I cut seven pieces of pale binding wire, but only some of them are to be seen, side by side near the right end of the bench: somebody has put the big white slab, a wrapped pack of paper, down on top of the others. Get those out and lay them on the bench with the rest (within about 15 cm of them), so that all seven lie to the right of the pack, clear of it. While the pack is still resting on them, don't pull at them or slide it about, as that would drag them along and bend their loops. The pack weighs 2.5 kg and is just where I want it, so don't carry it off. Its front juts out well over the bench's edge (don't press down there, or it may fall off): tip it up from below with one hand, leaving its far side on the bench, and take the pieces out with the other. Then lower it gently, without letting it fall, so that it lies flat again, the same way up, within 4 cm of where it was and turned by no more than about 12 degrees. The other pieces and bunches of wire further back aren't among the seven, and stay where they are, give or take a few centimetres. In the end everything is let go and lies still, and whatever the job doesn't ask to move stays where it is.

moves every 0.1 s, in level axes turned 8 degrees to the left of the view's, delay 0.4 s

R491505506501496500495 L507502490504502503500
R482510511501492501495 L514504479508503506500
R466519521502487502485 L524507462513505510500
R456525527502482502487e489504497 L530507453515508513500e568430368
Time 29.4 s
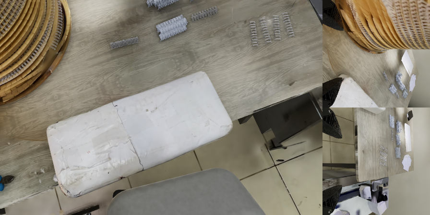C551 R628567262485559579598500519093e597578170 L405568295541558570586499449093e406579197

R469517518501488503490e496498492 L519507467510503508500e526365354
R469520517501488502484 L521507455513503510500e500242361
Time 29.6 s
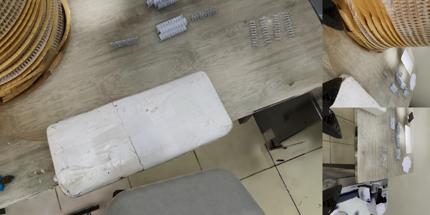C551 R624569265481558579597499524090e595579170 L408569292541556572585506447093e414582193

R457526526502482502487 L530506440519504512500e502231411
R444532531502478504479 L542502425526506511500e502250456
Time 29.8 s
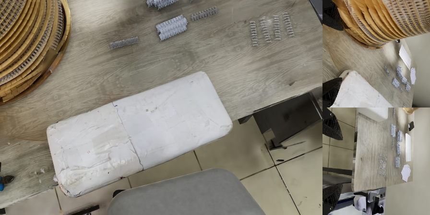C551 R616573271470556577593499536081e594580170 L414570285541552575580520443093e424579180

R445531532502478503484e509501511 L552497409531507511500e507291484
R444531533503477503478e514500516 L561497400534509511500e510341498
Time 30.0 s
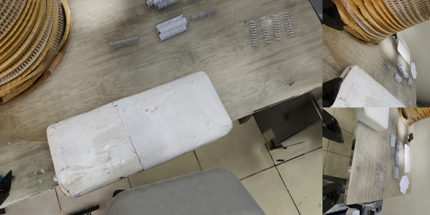C551 R611576273465556575590499543075e593581170 L415573282539553575574529440093e427563162

R445532532502477503484 L574498393534513511500e511386505
R449530529502479503480 L583504399532516509500e509434505
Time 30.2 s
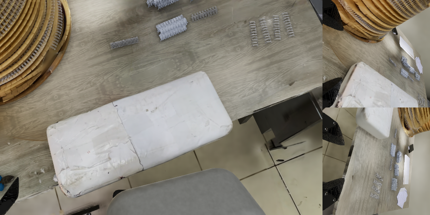C551 R600583280453554570583500556064e593581171 L418577279538552576567541438093e426540151

R453526528502481502486 L585512411530519509500e507473502
R466520521501487502487 L577522435528519510500e505509497
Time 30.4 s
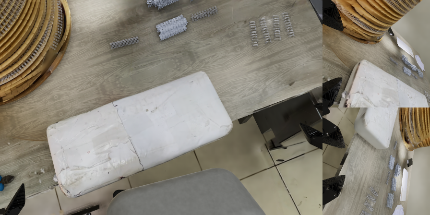C551 R589589286441551563573499569052e595582175 L418579274533546583559558444093e427522147

R477513514501491501493 L565529458527518512500
R490506507500496500500 L553535483527516515500e504554495
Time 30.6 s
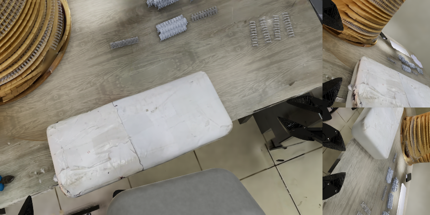C551 R578594292431549554561499579041e597582180 L426581264533535588548574452093e428511147

R497502503 L541537503526513516500e501562499
L532534515524510515500e497560504
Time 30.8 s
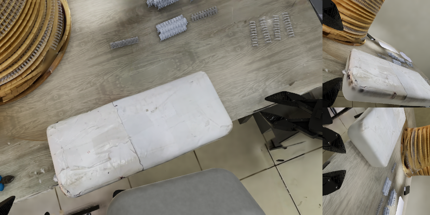C551 R571599297425547547553500585032e599583185 L436584253540525588537583459093e429510147

L526530519521508513500
L518522513514506509500
